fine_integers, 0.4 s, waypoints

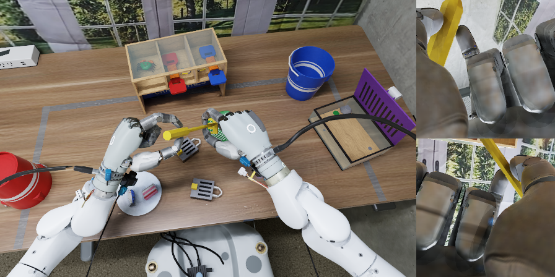R 490 -34 202, 58 54 -61, -78 14 -61, 6, tips -50 -153 229, -48 -166 229, -23 -143 136, -2 -144 133, 17 -150 125. L 435 21 282, 17 -96 -22, 85 3 53, 14, tips -74 152 216, -76 177 219, -45 148 126, -24 151 123, -4 157 116. Camera 158 3 772, 46 -6 -89, -15 -99 -1
49031,-3356,20233,-16303,15193,-723,607,-5031,-15343,22917,-4846,-16610,22932,-2318,-14250,13626,-222,-14422,13302,1748,-15019,12520,43541,2143,28171,15266,10150,-5887,1381,-7389,15162,21590,-7570,17652,21863,-4492,14803,12574,-2409,15057,12313,-445,15683,11582

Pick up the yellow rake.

48916,-3213,20084,-16327,15189,-694,0,-5032,-15343,22918,-4845,-16610,22932,-2318,-14250,13626,-222,-14422,13302,1748,-15019,12520,43604,2174,28283,15240,10131,-5899,4372,-8088,13784,22031,-8084,18877,22145,-4492,14804,12572,-2409,15057,12313,-445,15684,11582
